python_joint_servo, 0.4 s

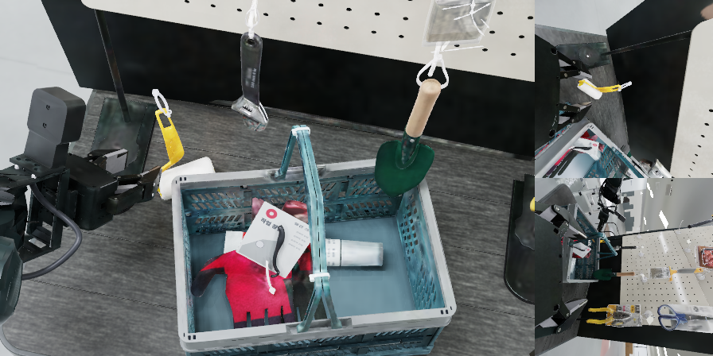R joints 31 -6 3 -119 -5 -3 22, 406 -125 244, 89 45 1, 45 -89 -2, 107. L joints -16 21 -6 -79 13 38 -27, 601 266 125, 72 -39 -57, -39 -91 14, 51. Camera 155 17 911, 51 10 -86, 19 -98 0
right.servo_j([0.545, -0.097, 0.058, -2.085, -0.083, -0.046, 0.382])
right.gripper.move(0.107)
left.servo_j([-0.282, 0.361, -0.096, -1.371, 0.232, 0.668, -0.471])
left.gripper.move(0.051)

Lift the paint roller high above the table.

left.servo_j([-0.316, 0.349, -0.117, -1.310, 0.220, 0.654, -0.478])
left.gripper.move(0.044)
